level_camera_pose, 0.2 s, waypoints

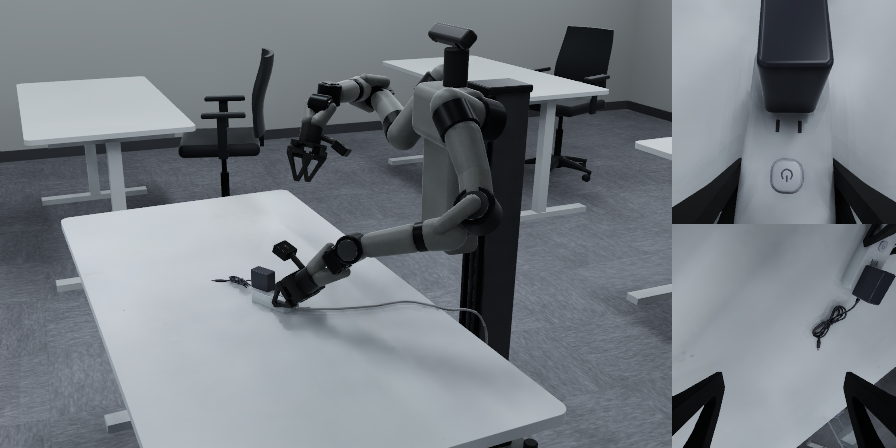R -85 579 1937, -19 95 -25, -31 -30 -90, 77. L -124 803 1688, -59 67 46, 61 -1 79, 51. Camera 826, 0 34 94, 100 0 0
R479645734481595475469470410077 L469701672441567546561499579051

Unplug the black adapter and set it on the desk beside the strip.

R478655724499595470449473418073 L474701674446567552569499573011
